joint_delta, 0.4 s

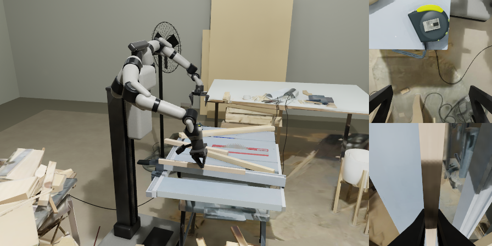R joints -55 55 -59 -82 -86 -56 -19, 472 -301 94, 22 1 -98, -10 100 -1, 12. L joints -96 95 -115 -92 11 -13 -54, 208 453 154, 3 -17 -99, -99 -15 0, 89. Camera 886 -1646 819, -33 88 -34, 94 35 0

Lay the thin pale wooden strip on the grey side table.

R544431569656263492715488 L500500500500500500500501
